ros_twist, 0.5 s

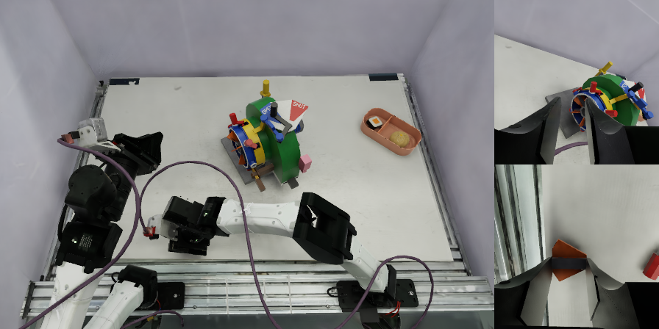R 131 185 30, -1 47 -88, 100 1 -1, 36. L 259 234 374, 99 -17 2, -15 -85 51, 27. Camera -165 18 971, 51 2 -86, -1 -100 -2

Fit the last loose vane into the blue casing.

right_twist: {linear: {x: 0.001, y: 0.001, z: -0.001}, angular: {x: 0.00, y: 0.00, z: 0.00}}
right_gripper: {position: 0.000}
left_twist: {linear: {x: 0.000, y: 0.000, z: 0.000}, angular: {x: 0.00, y: 0.00, z: 0.00}}
left_gripper: {position: 0.028}
